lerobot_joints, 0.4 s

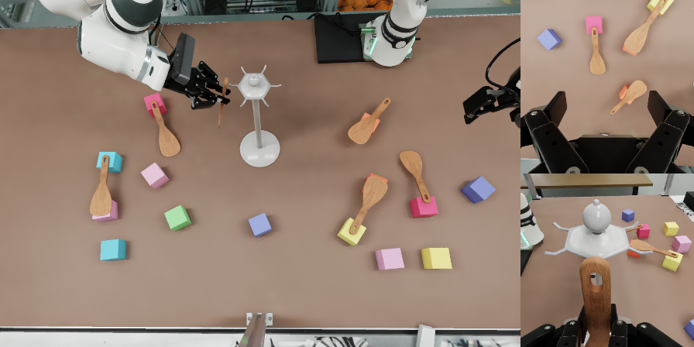R joints 19 -11 20 -136 76 141 -103, 386 -72 348, 4 79 -61, 100 -5 1, 27. L joints -2 -2 -3 -91 2 90 -6, 546 497 493, 0 3 -100, 1 -100 -3, 88. Camera 849 48 1079, -31 -3 -95, 0 100 -3
{"right_j1.pos": 19.5, "right_j2.pos": -11.2, "right_j3.pos": 20.1, "right_j4.pos": -136.0, "right_j5.pos": 76.3, "right_j6.pos": 140.5, "right_j7.pos": -103.5, "right_grip.pos": 31, "left_j1.pos": -1.8, "left_j2.pos": -1.7, "left_j3.pos": -3.4, "left_j4.pos": -90.7, "left_j5.pos": 2.1, "left_j6.pos": 89.6, "left_j7.pos": -5.9, "left_grip.pos": 99}

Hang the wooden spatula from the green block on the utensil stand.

{"right_j1.pos": 19.6, "right_j2.pos": -12.0, "right_j3.pos": 19.3, "right_j4.pos": -137.5, "right_j5.pos": 79.6, "right_j6.pos": 139.3, "right_j7.pos": -106.3, "right_grip.pos": 0, "left_j1.pos": -1.8, "left_j2.pos": -1.7, "left_j3.pos": -3.4, "left_j4.pos": -90.7, "left_j5.pos": 2.1, "left_j6.pos": 89.6, "left_j7.pos": -5.9, "left_grip.pos": 99}
